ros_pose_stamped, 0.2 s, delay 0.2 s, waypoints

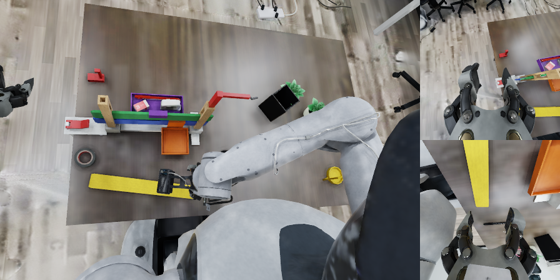R 197 48 85, 2 2 -100, 99 -14 1, 75. L 434 490 270, 82 -16 -56, -19 -98 0, 47. Camera 141 208 875, 24 -26 -94, -6 -96 26
right_pose: {position: {x: 0.1967, y: 0.0485, z: 0.0852}, orientation: {x: -0.756, y: -0.655, z: -0.013, w: 0.003}}
right_gripper: {position: 0.0752}
left_pose: {position: {x: 0.4337, y: 0.4904, z: 0.2705}, orientation: {x: 0.879, y: -0.082, z: 0.468, w: 0.045}}
left_gripper: {position: 0.0469}

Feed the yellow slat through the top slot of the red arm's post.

right_pose: {position: {x: 0.1825, y: 0.0410, z: 0.0752}, orientation: {x: -0.756, y: -0.654, z: -0.011, w: 0.004}}
right_gripper: {position: 0.0760}
